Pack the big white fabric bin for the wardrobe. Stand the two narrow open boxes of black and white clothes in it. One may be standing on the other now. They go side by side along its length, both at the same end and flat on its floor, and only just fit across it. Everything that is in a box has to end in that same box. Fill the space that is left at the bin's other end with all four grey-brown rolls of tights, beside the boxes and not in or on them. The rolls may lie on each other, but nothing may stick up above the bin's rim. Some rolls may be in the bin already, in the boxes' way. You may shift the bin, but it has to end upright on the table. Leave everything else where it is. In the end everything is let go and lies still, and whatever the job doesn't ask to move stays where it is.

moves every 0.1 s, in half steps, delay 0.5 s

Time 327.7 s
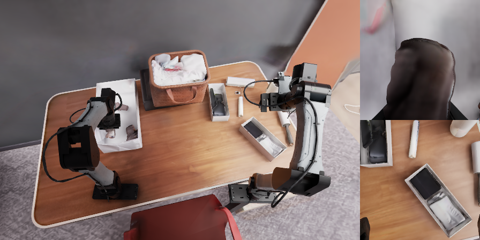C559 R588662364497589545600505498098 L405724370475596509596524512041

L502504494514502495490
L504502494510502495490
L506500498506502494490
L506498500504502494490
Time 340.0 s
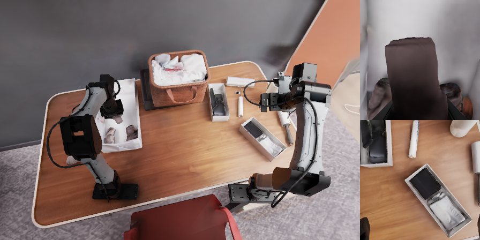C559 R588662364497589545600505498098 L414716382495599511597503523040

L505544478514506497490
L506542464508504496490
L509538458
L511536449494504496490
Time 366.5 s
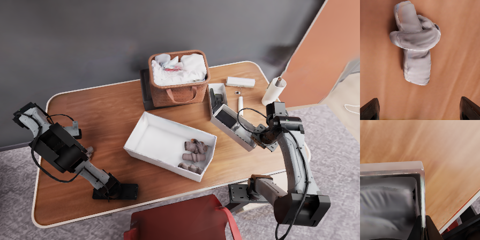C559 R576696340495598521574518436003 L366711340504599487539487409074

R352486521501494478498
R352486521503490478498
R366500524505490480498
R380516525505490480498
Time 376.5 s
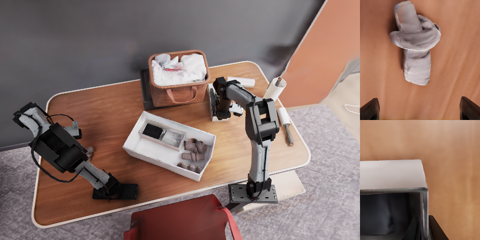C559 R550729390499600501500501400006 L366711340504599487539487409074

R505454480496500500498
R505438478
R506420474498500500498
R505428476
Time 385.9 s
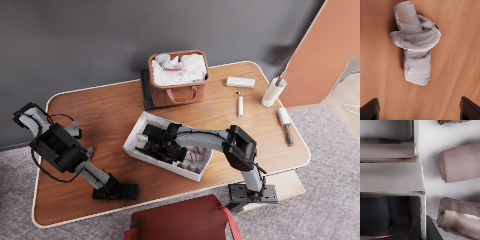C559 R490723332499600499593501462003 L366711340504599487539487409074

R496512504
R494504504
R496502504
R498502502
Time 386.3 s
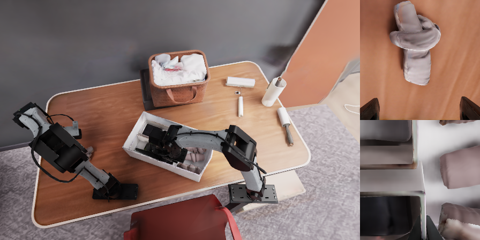C559 R490726332498600499593501462003 L366711340504599487539487409074

hold
hold
R498502500498498502516 L498520500502502500500
R498502500498498500516 L496540500502504502500
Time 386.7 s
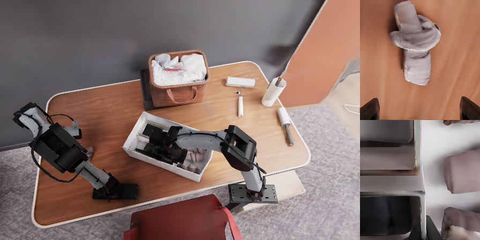C559 R490728332497600500593503462003 L366711340504599487539487409074

R500500500498498500513 L498574496
R508500500 L496596496502506502500
R512484499 L492604498504506504500
R516466499 L488604499504506504500
R516446499 L484588501504504504500
R512430499 L484574503
R512418501 L484544505
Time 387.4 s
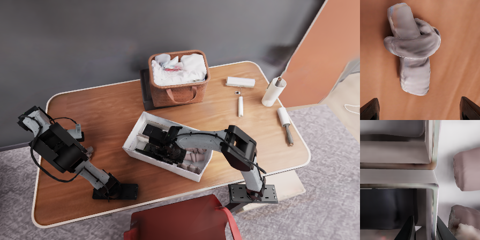C559 R488728332494600498593505464018 L367719339506599486538485409074

R516410499 L486526503
R518410501 L490516501
R522410503 L496514498
R529410510504500496500 L498512494
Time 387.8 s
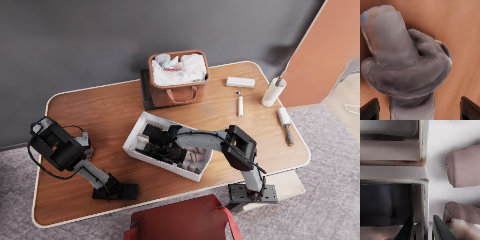C559 R489726332496600497593503464018 L368733337506599486537485408074

R537406516504500496500 L500512492
R581414523512500493500 L502512492496500498460
R622424529519500491500 L502508496496500498460
R668436534525498485511 L502480496496500498460
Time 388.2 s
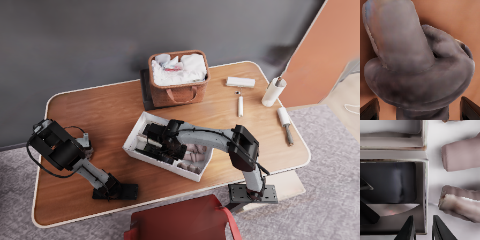C559 R488715332495600498593504464018 L367736338503599489537488408074

R686444541529498484511 L504456496496500498460
R688452545531496482515 L502418500498500498460
R686458547533494482510 L498386506500500500460
R684460547533492482512 L496382506502500502460
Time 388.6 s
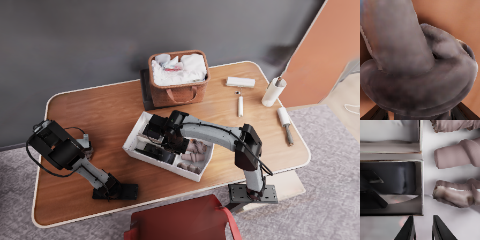C559 R493705335495600499593505463018 L367737338504599488537487408049

R684460547533490480508 L502394502
R682460547533488480508 L512432493
R680462547533488480505 L517460491
R676464547533488480500 L514474493
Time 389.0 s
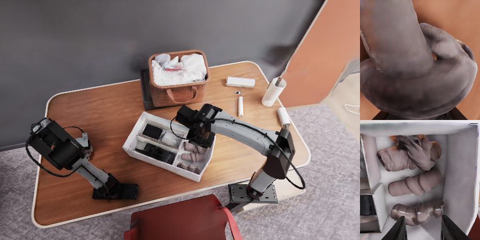C559 R523696342500599512592505462037 L366731338505599487536486408040

R671464548531486478500 L508474496
R657464547529486478500 L504476500
R644468545527484480500 L504476502
R602474536521482485500 L502478502
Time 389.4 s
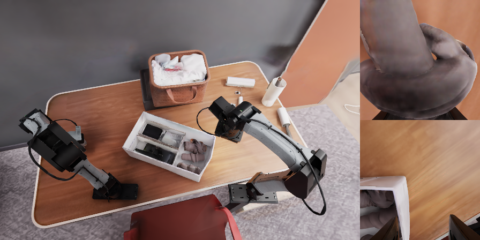C559 R549691347504597524592506461047 L365721339504599487537487408040

R568478530519480489500 L500482502
R527484526514480493500 L500492502
R505486520512484495500
R497490514510490497500
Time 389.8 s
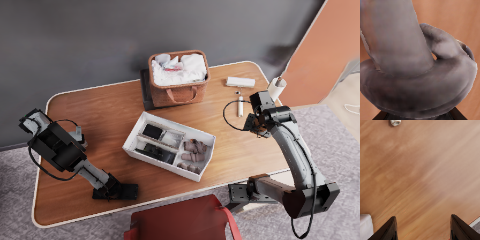C559 R581686353514592537590503457049 L366720338506599486536485408040

R497490510510494499500
R498490508508498498500
R500490506508498498500
R500490506508500498500
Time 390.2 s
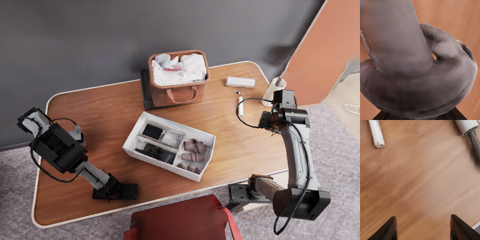C559 R590685355515590541592502461049 L366717338505599487536486408040

R502494504
hold
hold
hold
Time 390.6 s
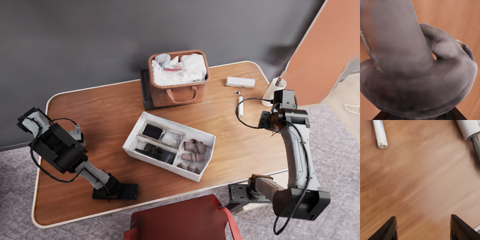C559 R590684356515589543593502464049 L366717338505599487536486408040

hold
hold
L520494501500502498490
L542488501500506496490
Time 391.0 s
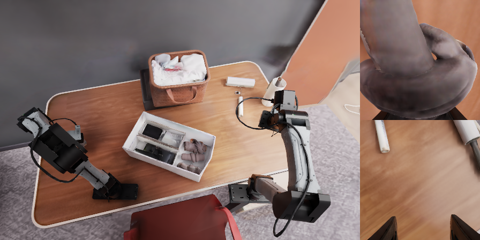C559 R590683357515588546594502465049 L366717338505599487537486408040

L584472499500512492490
L621458495503514486490
L651448491503518482490
L667446488501518478490
L677452485497520478490
L679456481495518478490
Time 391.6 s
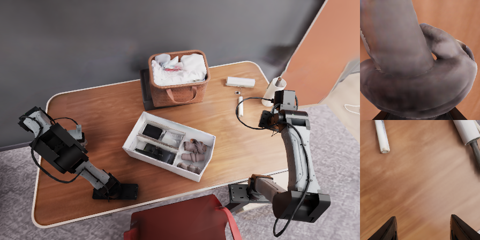C559 R590683357515588546594502465049 L368716339504599487535487407040

L680464479493516482490
L678468479493514484490
L676476478491512487490
L671482480490510491490
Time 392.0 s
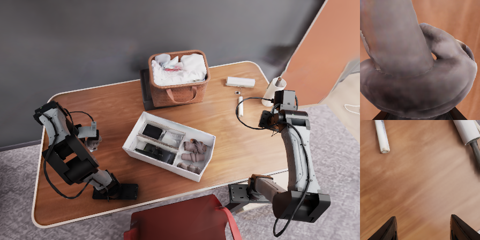C559 R590683357515588546594502465049 L389708341506599491521490403040

L669486484492508494490
L669484492496506496490
L668488498496506496490
L670494504498506496490
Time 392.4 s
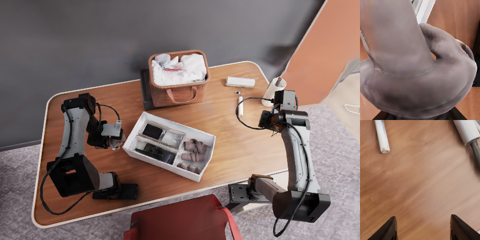C559 R590683357515588546594502465049 L418701342510599491501490400040

L672496506498508496490
L674494508500510496490
L672498508500512494490
L670502506500514492490
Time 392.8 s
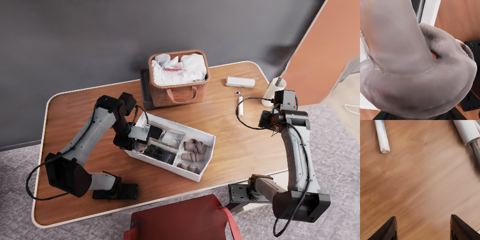C559 R590683357515588546594502465049 L446699338509599485484487402040

L636524498500508492490
L609544490500504494490
L571564482
L559576482
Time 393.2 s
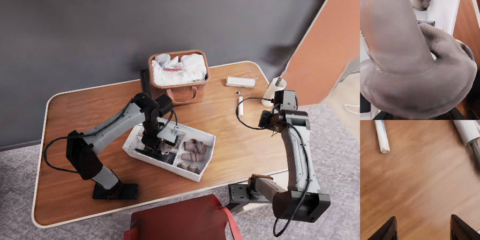C559 R590683357515588546594502465049 L474698338506598483472486405040

L551588479
L551594479
L543590487500498494490
L532586494500498494490
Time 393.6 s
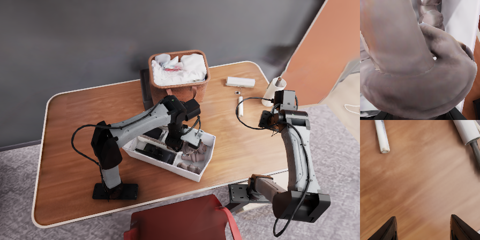C559 R590683357515588546594502465049 L496703336506598483465486407040

L520574501500498494490
L514564503500500494490
L514544503500500494490
L514528503500500494490
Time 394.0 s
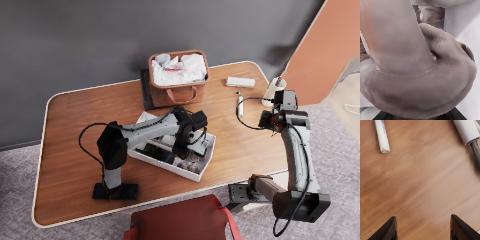C559 R590683357515588546594502465049 L500714332505598483465485407040

L514516503
L508516500
L504516498
L504516496
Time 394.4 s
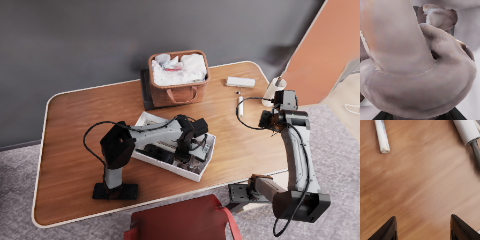C559 R590683357515588546594502465049 L501724331505598483466486407040

L502514496
L500512498
L498510498
L498508498
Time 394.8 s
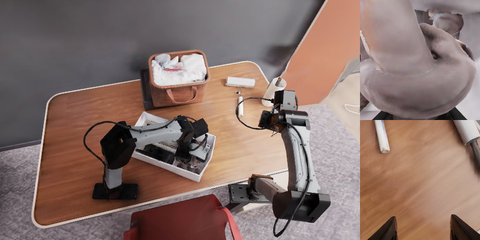C559 R590683357515588546593502465049 L502725332507598484466487407040

L498508498
L498508498
L498506498498500502516
L496506498498502502516
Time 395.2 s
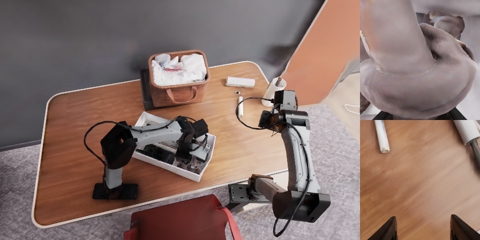C559 R590683357515588546593502465049 L503726332508598483466487407040

L496506500500502502515
L498496500
L502490502
L502490502
L498470502500500500500
L496452504
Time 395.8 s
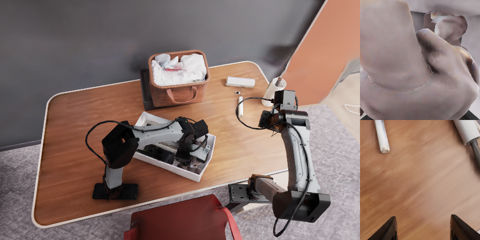C559 R590683357515588546593502465049 L502728331507598482466486407054

L495416510
L499388516
L505366518
L503360520502502494500
L484376525501500484507
